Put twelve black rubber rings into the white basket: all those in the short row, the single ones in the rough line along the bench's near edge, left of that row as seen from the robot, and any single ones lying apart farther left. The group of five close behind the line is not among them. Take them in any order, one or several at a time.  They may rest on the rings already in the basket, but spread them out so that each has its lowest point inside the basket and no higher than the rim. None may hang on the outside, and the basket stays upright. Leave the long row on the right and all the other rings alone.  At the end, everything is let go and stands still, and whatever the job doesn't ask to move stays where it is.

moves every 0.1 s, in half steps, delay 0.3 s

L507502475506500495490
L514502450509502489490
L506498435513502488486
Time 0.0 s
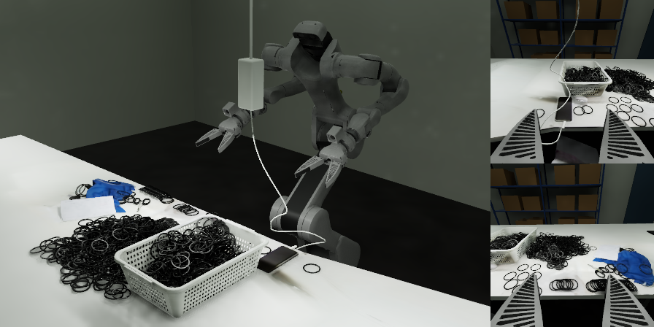C520 R458666754437538432427501568119e581613860 L553669670437539433427500569119e665613785

L499502431515502487491
L494498427515504487500
L490498426514504485491
L487500423511506488491
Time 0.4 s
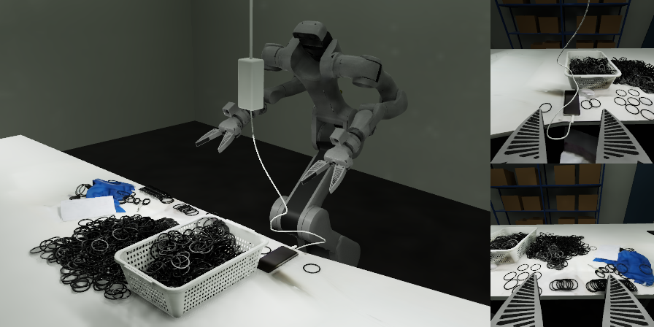C520 R458666754437538432427501568119e581613860 L558672661441551437427501569101e663624777

L486492448506504492500
L500502455509500486500e566438343
L503516444517502480492e554416306
L507524421521502473492e532400272
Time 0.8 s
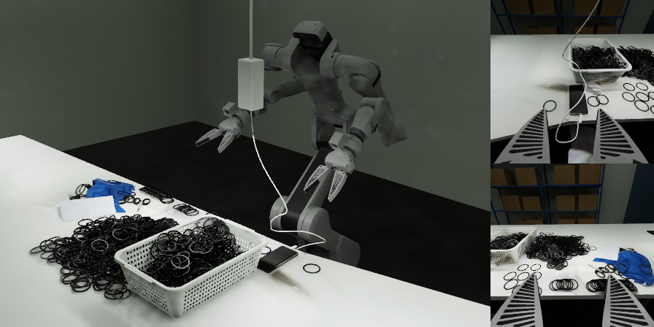C520 R458666754437538432427501568119e581613860 L556673648444561445430500571089e658642745

L510518413518500473500e518388284
L509522400521500470491e501362286
L510526394522500467491e479342301
L509516406514500474500e471360357
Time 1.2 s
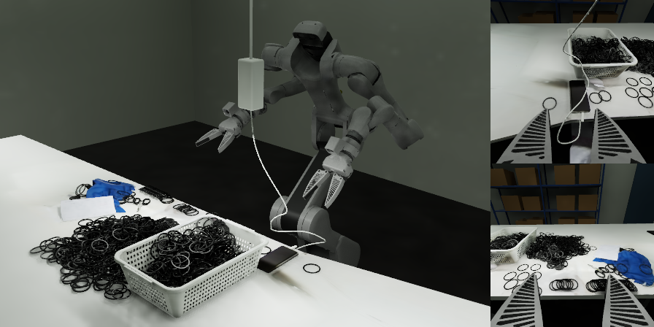C520 R458666754437538432427501568119e581613860 L555678644447569451431499573080e663633725

L503512417508500479493
L488530438515502481493
L489514434511500485500e436398420
L487500420505500488500e429440430
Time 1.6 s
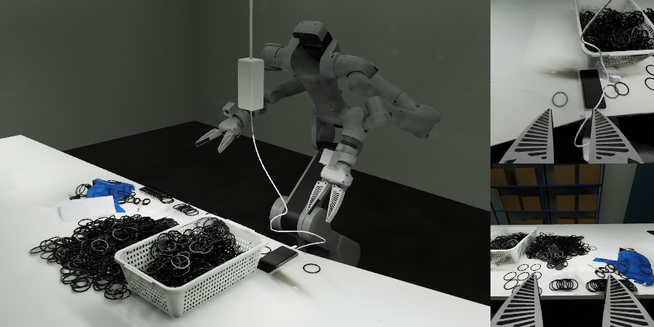C520 R458666754437538432427501568119e581613860 L555687629462586466433500574067e658608690

L481514428509502486500
L473510428509502486500e406520434
L459514434511502488500e397512437
L455516441509502492500
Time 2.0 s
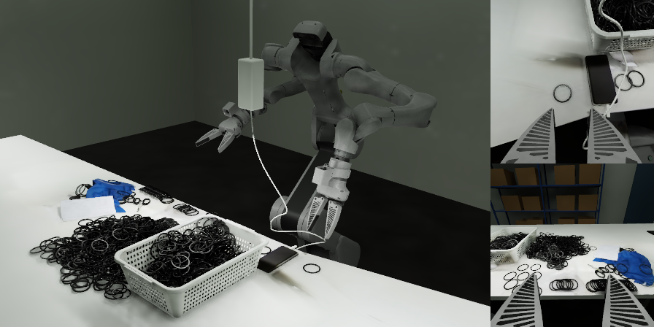C520 R458666754437538432427501568119e581613860 L557698622474594477434500575063e644596675

L460514453507502493500
L469506463504500496500
L475502469501500499500
L485514484503500497500
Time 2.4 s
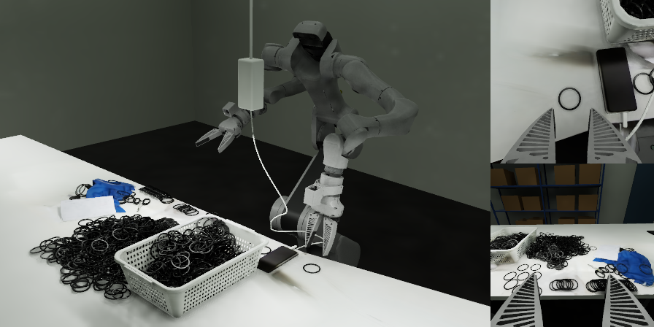C520 R458666754437538432427501568119e581613860 L553707614485598487435500576063e627598665

L489518491
L489514491501500499500e472482490
L492514494e474478489
L484494482499500501500
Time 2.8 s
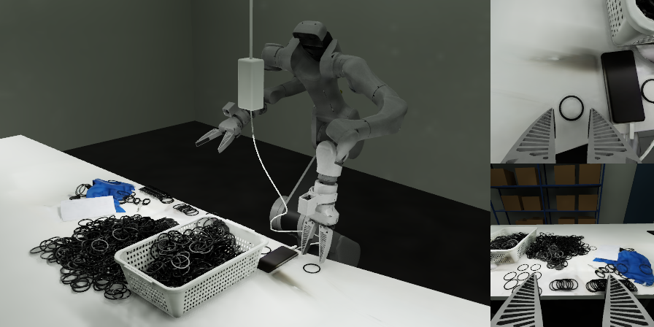C520 R458666754437538432427501568119e581613860 L550710610486598489435500576063e618595661

L491492487
L495502494
L499508499
L499510499e488482495
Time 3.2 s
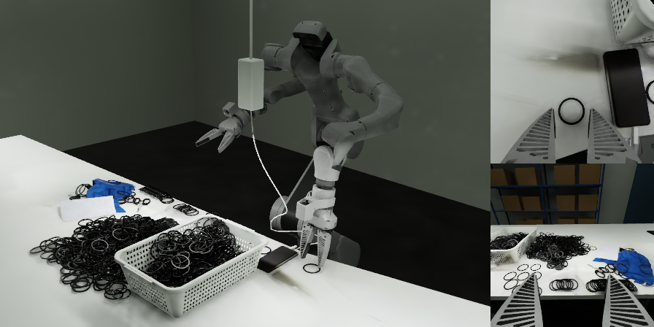C520 R458666754437538432427501568119e581613860 L549712609487599490435500576063e614593660

L497512497e486480494
L487488482
L491490490
hold
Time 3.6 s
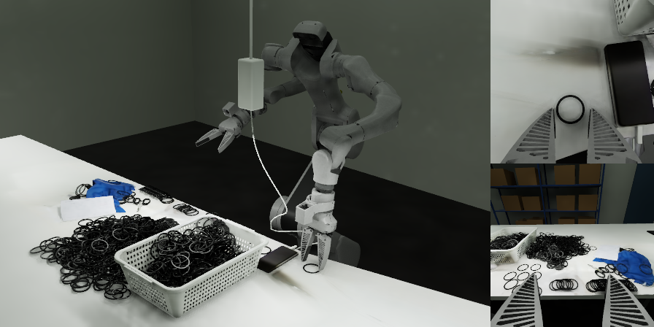C520 R458666754437538432427501568119e581613860 L550715610489599490436500577063e613592660

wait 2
L499506499
L499512499
L500514497
L501514499
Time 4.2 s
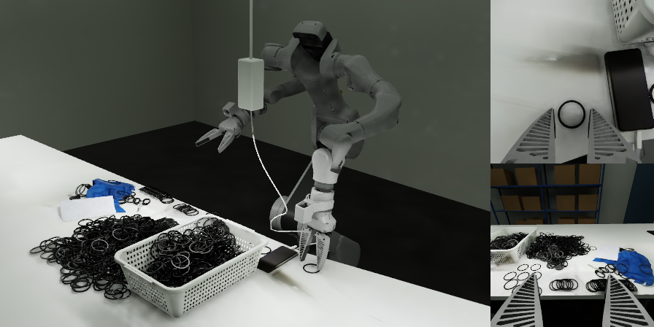C520 R458666754437538432427501568119e581613860 L549715609487599490435500576063e612591659

L503510500e489488497
L503508500500500500495e489486497
L500500500500500500495
L500500500
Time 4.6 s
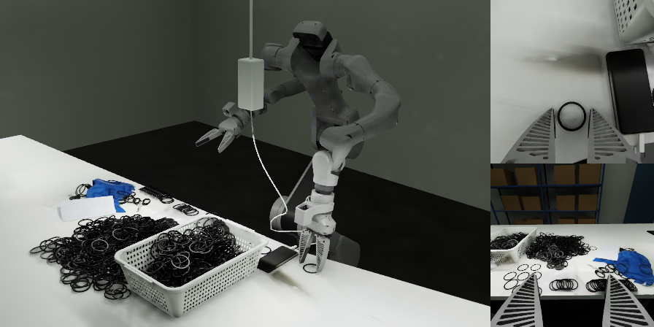C520 R458666754437538432427501568119e581613860 L550718609488599490435500576063e612591659

L501490501
L501490501
L498494504
hold
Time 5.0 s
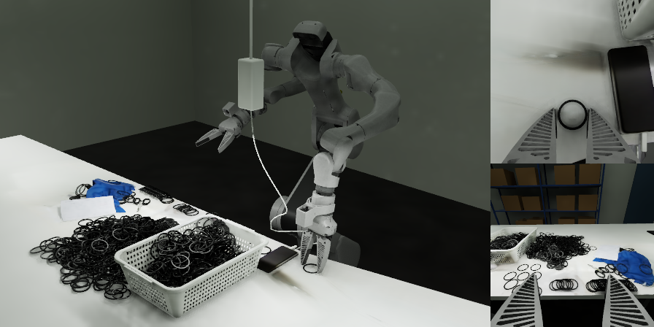C520 R458666754437538432427501568119e581613860 L550717609488599490435500576058e611590659

hold
hold
L499502501
L494506500
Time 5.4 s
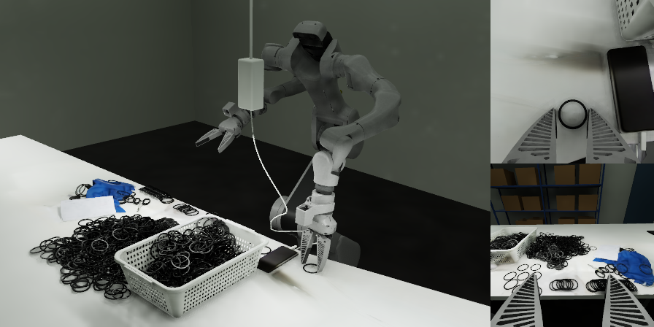C520 R458666754437538432427501568119e581613860 L550716609488599490435500576058e611589659

L494506500
L497506497
L502506496
L503504497e496488498
L500504497e496488498
L495496494
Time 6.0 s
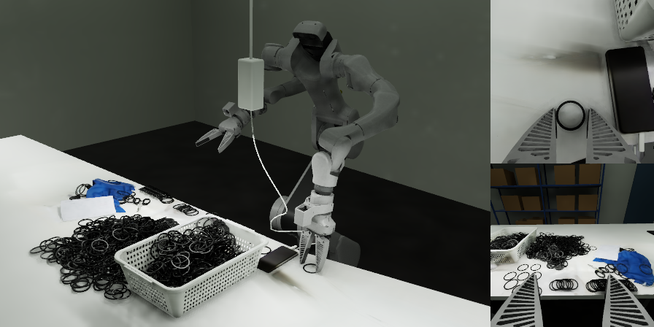C520 R458666754437538432427501568119e581613860 L549717610488599490435500576058e610589659

L497498497
L499500499
hold
hold
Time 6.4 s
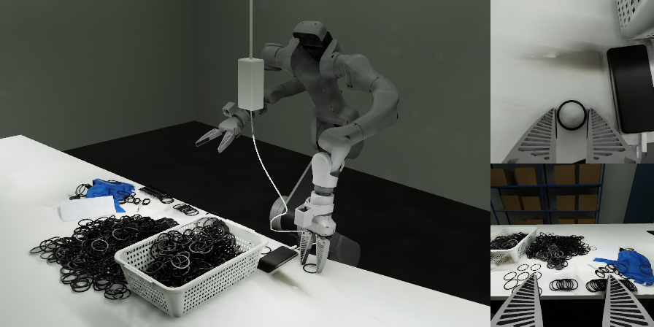C520 R458666754437538432427501568119e581613860 L549717609488599490435500576058e610588659

hold
hold
hold
L500500500501500501486
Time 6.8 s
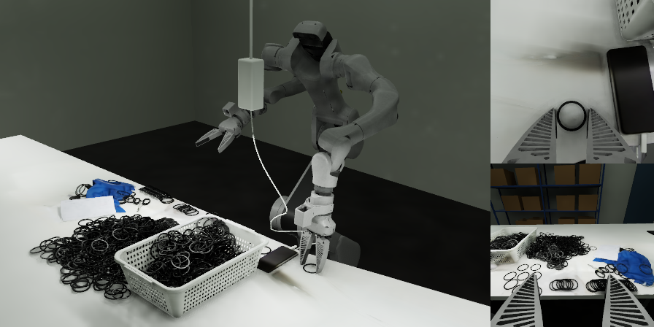C520 R458666754437538432427501568119e581613860 L549717609488599490435500576058e610588659

L500500500501500501486
L502500496500500500493
L500500497500500500493
L500500497500500500493
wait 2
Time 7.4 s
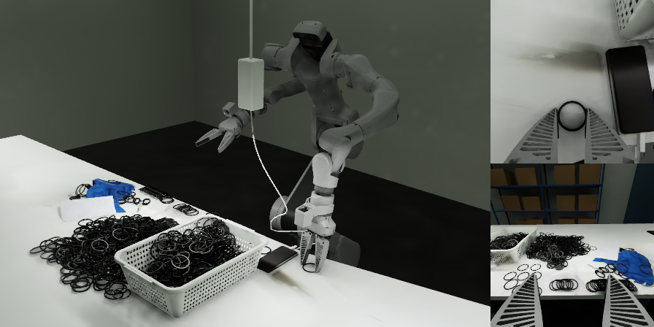C520 R458666754437538432427501568119e581613860 L549718609488599491435499576051e610588659

hold
hold
hold
L503480503
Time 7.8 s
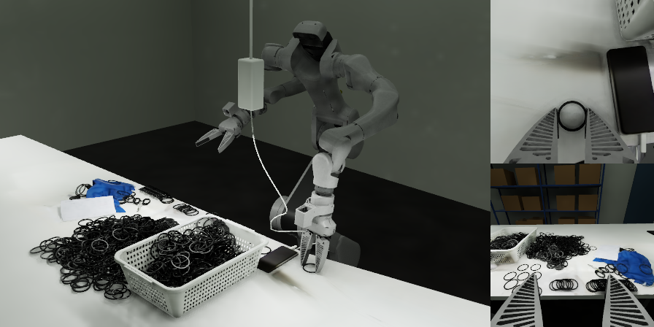C520 R458666754437538432427501568119e581613860 L549717609487599491435499576051e611588659

L507462505
L512434522496500501490
L518418538491500502490
L512418562489500502490
L499422574487498501490
L478438565489498502490
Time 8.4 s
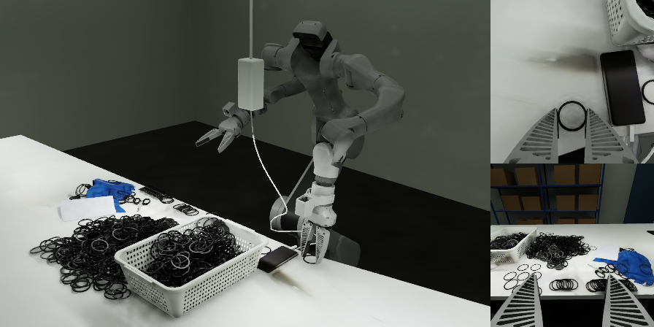C520 R458666754437538432427501568119e581613860 L550706613487598487436501577051e618584660

L466454552489500502490
L455466546491500502490
L450470543491500502490
L441474537491500502490
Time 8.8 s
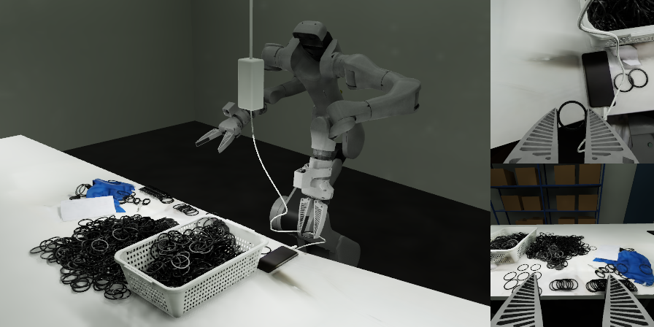C520 R458666754437538432427501568119e581613860 L547694626486597479435508576051e627580663

L436476536491500502490e457452485
L421458520490500507490
L406438504487500509490
L413452505490500507490
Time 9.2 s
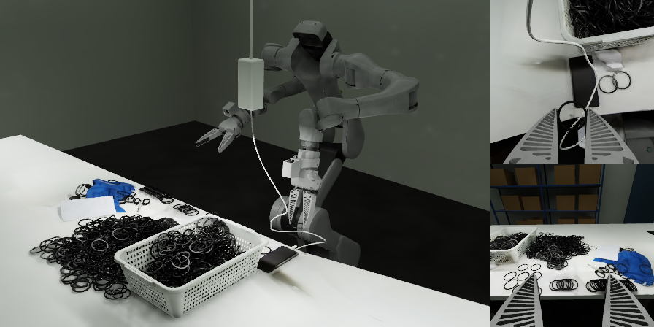C520 R458666754437538432427501568119e581613860 L540693636489596474435512575051e623576662

L412452504490502507490
L422468506493500504504
L423474507
L426476505499500501490
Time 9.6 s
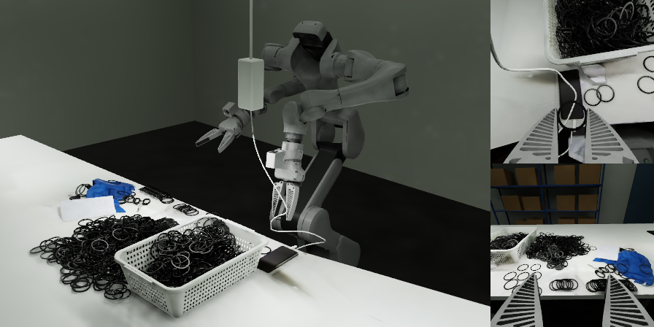C520 R458666754437538432427501568119e581613860 L524685637485593468435515574051e610566660

L429482505e422466512
L428484501e418464517
L422476495499502501504
L427480491
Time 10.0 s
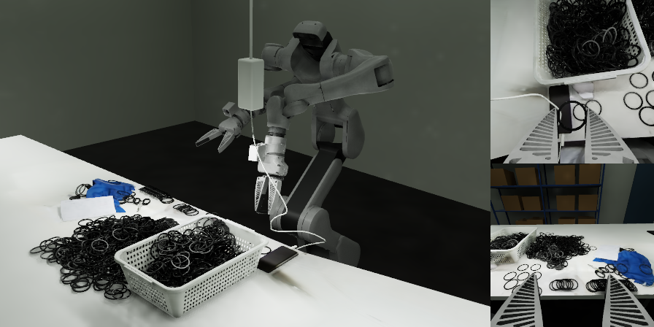C520 R458666754437538432427501568119e581613860 L510682638485593466434516574051e596560661

L432486494501500499490
L440494484e426484529
L443496476501502499504e426484534
L451492458
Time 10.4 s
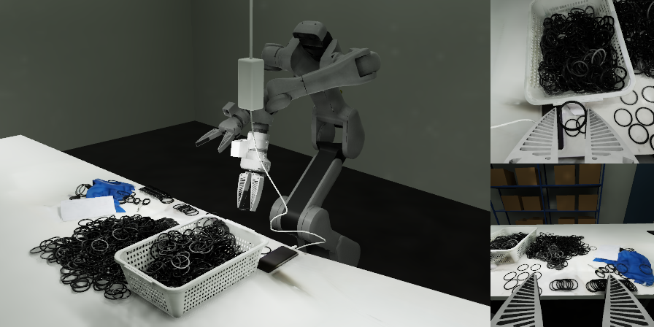C520 R458666754437538432427501568119e581613860 L495677634484592465434516573051e581556664

L461500451500500500490
L485510468
L495524480501502499504
L498534480e475514509
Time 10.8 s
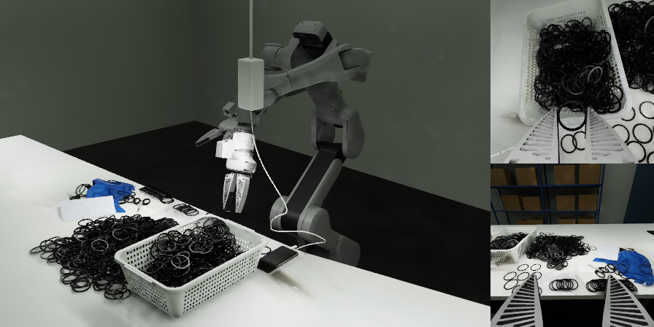C520 R458666754437538432427501568119e581613860 L485677625484592465434516573050e570556669

L501536477501500499490e475516509
L496516490
L500518497501500499504
L503524500
